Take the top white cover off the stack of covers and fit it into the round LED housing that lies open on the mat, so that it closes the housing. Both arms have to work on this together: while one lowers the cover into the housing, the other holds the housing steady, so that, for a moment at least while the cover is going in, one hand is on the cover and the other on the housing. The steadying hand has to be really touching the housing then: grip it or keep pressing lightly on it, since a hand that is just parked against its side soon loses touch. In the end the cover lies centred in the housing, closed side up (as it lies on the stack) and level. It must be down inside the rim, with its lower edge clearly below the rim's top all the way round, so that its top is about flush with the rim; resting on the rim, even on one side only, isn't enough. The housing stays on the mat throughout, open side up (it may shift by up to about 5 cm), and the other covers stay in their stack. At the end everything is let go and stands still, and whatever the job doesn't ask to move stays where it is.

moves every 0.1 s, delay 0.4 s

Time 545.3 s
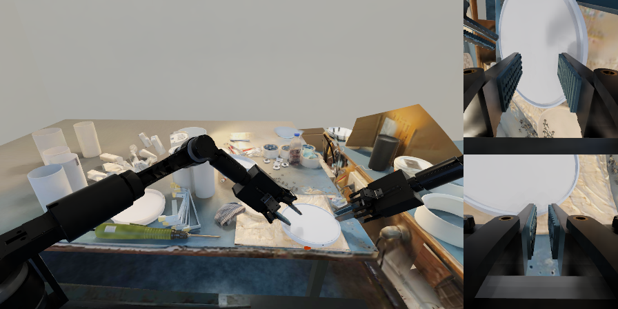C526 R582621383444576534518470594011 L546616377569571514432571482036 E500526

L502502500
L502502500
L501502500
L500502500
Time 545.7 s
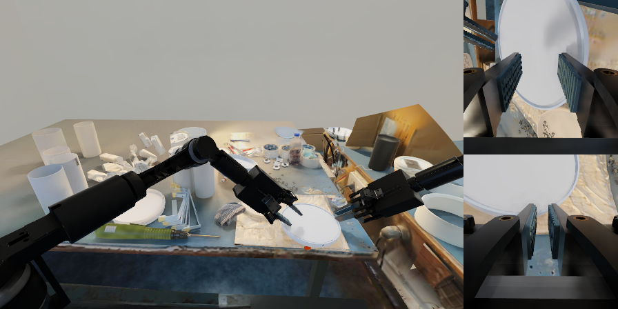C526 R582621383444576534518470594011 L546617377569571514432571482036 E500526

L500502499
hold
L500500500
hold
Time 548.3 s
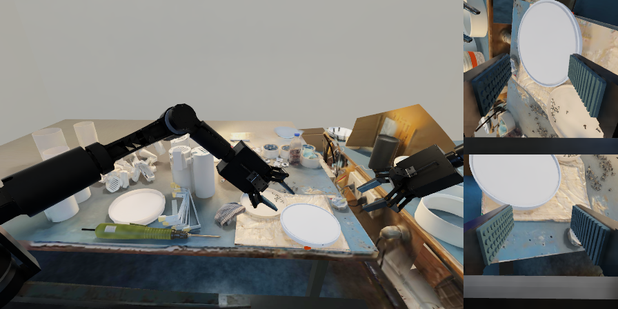C526 R592601378445576534517470594057 L536598373569571513432571482056 E500526

hold
hold
hold
hold
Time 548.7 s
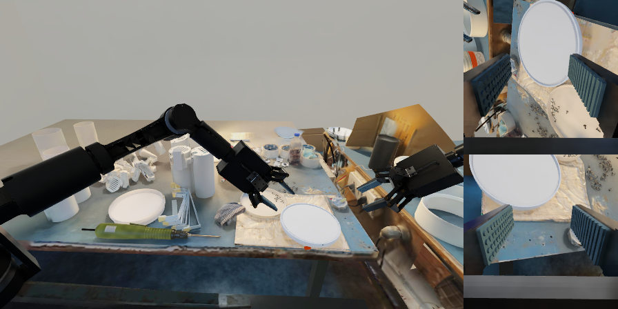C526 R592601378445576534517470594057 L536598373570571513432571482056 E500526

done
